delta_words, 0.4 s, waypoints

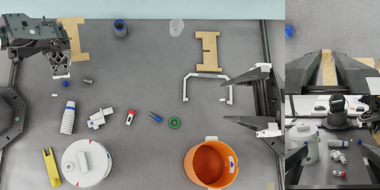R 180 518 139, -100 1 0, 0 -2 100, 65. L -253 734 329, -19 98 11, -15 -14 98, 12. Camera 810, 0 96 28, 100 0 0

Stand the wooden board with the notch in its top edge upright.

R right 0 L right 4 up 49 away 32 tipaway 12 cw 29 tipleft 19 close 12
